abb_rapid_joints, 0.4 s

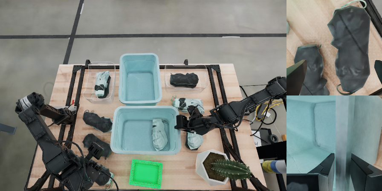R joints 25 70 51 -32 17 109, -88 -149 174, 3 68 -73, -2 -73 -68, 16. L joints -51 98 85 -70 -4 -18, -257 248 158, -6 -14 -99, -83 55 -3, 80. Camera -260 7 934, 41 1 -91, 0 -100 -1
T_ROB_R: MoveAbsJ [24.7,69.6,50.6,-32.3,17.4,109.3], vmax, fine, tool0;
T_ROB_R: g_MoveTo 15.7;
T_ROB_L: MoveAbsJ [-50.7,97.6,84.8,-69.9,-3.9,-17.6], vmax, fine, tool0;
T_ROB_L: g_MoveTo 79.8;

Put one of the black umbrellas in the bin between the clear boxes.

T_ROB_R: g_MoveTo 0.0;
T_ROB_L: MoveAbsJ [-51.8,98.1,83.9,-68.9,-3.5,-20.6], vmax, fine, tool0;
T_ROB_L: g_MoveTo 80.1;
